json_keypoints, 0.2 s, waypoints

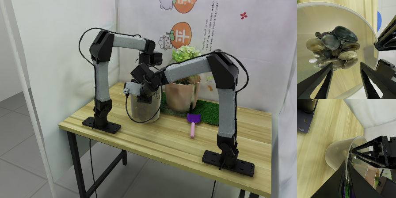R 106 136 154, 53 55 -65, 68 18 71, 7. L 181 170 138, -31 -7 -95, -93 22 29, 63. Camera -784 -325 676, 80 38 -47, 43 -90 0
{"right": {"points": [42.2, 70.3, 231.8, 96.5, 133.5, 144.4, 114.6, 138.4, 163.2]}, "left": {"points": [218.0, 177.9, 251.9, 142.4, 178.8, 149.8, 220.1, 160.4, 126.1]}}

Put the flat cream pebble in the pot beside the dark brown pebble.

{"right": {"points": [42.2, 70.3, 231.8, 98.3, 134.0, 146.3, 112.8, 137.9, 161.4]}, "left": {"points": [212.5, 181.7, 253.5, 137.3, 180.1, 151.0, 215.9, 160.9, 128.2]}}
